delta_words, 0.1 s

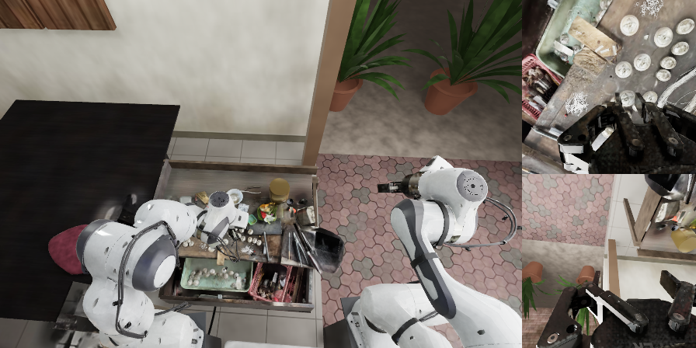R 426 834 474, -5 87 49, -100 -1 -8, 88. L -157 1197 449, 1 100 1, -54 -1 84, 27. Camera 1240, -2 84 54, 100 2 0

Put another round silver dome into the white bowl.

L left 2 up 6 away 33 tipnear 1 cw 1 close 10
